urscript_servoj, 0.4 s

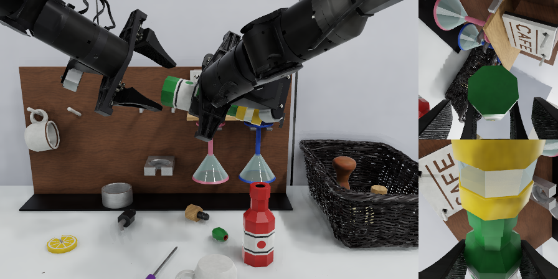R joints 42 115 -84 85 -18 37, 482 29 229, 84 36 -41, -51 27 -82, 44. L joints -9 109 -87 -64 47 -17, 477 93 252, 45 -73 -52, 50 -28 82, 68. Camera -185 29 355, 96 -2 -28, -2 -100 0
servoj([0.7306, 2.0024, -1.4648, 1.4856, -0.3174, 0.6486]) # right
rq_move(143) # right
servoj([-0.1496, 1.9085, -1.5222, -1.1215, 0.8290, -0.3053]) # left
rq_move(81) # left

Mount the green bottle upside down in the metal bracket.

rq_move(173) # right
servoj([-0.2020, 1.9681, -1.5609, -1.1315, 0.7581, -0.3196]) # left
